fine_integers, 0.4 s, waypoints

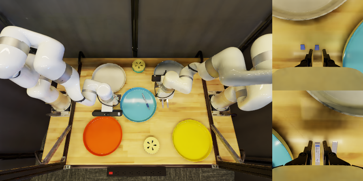R 27 -153 14, -10 0 -100, 0 -100 0, 19. L -10 200 20, 3 0 -100, 0 -100 0, 22. Camera -306 39 1015, 37 -1 -93, 0 -100 0
2702,-15319,1417,-31331,-58,1563,1920,-972,19998,1954,-31394,43,-412,2168

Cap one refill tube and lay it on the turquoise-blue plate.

2670,-15280,1411,-31331,-58,1563,1468,-970,20100,1336,-31364,28,-413,1700
